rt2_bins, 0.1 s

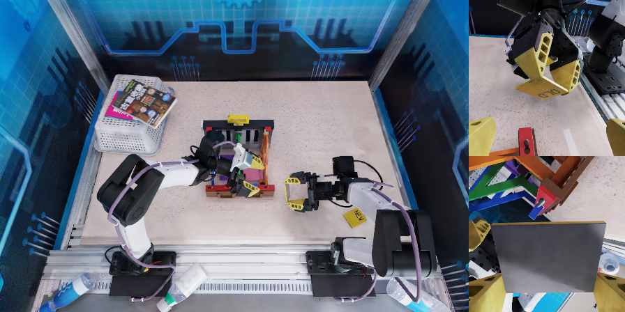R 198 -152 115, 13 92 -36, -77 -14 -62, 61. L 230 -55 153, -25 -94 -22, -97 22 14, 80. Camera -151 12 970, 49 1 -87, 0 -100 -1

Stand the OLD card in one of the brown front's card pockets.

0 129 125 126 131 150 121 117 129 123 128 126 105 139 37
